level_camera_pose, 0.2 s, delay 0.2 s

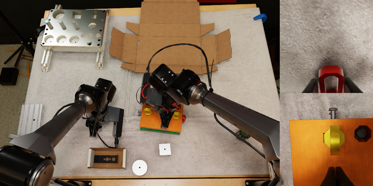R 16 764 242, -26 96 3, 13 1 99, 0. L -220 835 233, -31 95 2, -7 0 -100, 25. Camera 853, -6 93 37, 100 7 0
R504691311474596503513501599000 L445709308469595502493500400025

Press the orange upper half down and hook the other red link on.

L447703309474597501493499400000
